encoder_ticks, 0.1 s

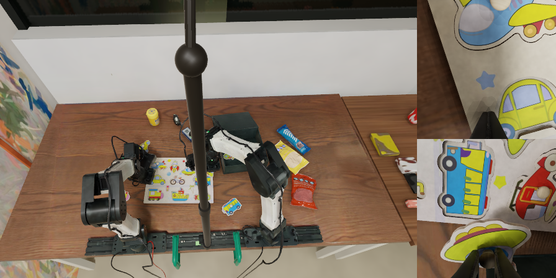R joints 38 107 78 -59 0 -57, 278 -29 80, 3 3 -100, 100 8 3, 11. L joints 5 87 38 -27 11 21, 273 241 20, 26 -16 -95, -32 -95 8, 0. Camera -199 1 997, 56 -3 -82, -5 -100 0
2483,3268,2940,1382,2046,1402,11,2105,3041,2482,1745,2169,2287,0

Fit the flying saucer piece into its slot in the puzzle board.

2509,3330,3012,1356,2050,1257,0,2105,3048,2473,1737,2166,2288,0
